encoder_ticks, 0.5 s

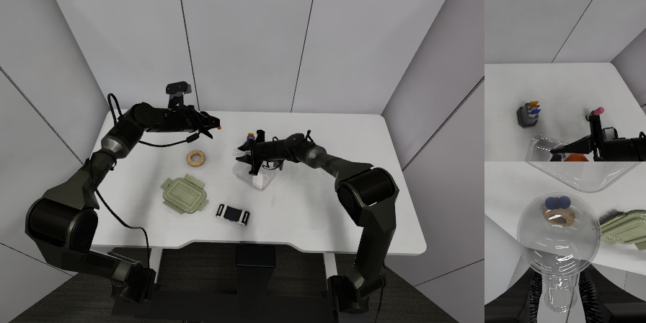R joints 29 110 -70 73 31 60, 377 16 150, 30 73 -61, -94 14 -30, 26. L joints -14 82 -73 -43 43 22, 370 95 315, 52 -64 -57, -43 -77 47, 20. Camera -162 -14 910, 56 3 -83, 5 -100 0
2378,3297,1252,2881,2403,2728,26,1893,2979,1215,1560,2537,2303,20

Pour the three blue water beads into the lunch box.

2418,3276,1334,2681,2174,2729,13,1893,2979,1215,1560,2537,2303,7
